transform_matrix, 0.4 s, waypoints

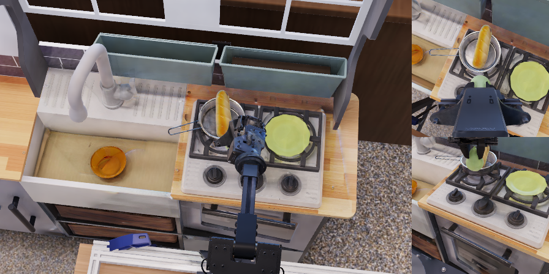R 288 35 116, 35 17 -92, 40 -91 -2, 20. Camera -210 29 1257, 40 5 -92, 13 -99 0
matrix: 0.844 0.403 0.353 0.288 0.365 -0.915 0.173 0.035 0.393 -0.017 -0.919 0.116; gripper: 0.020

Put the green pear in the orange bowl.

matrix: 0.816 0.490 0.307 0.258 0.453 -0.871 0.189 0.163 0.360 -0.015 -0.933 0.102; gripper: 0.013
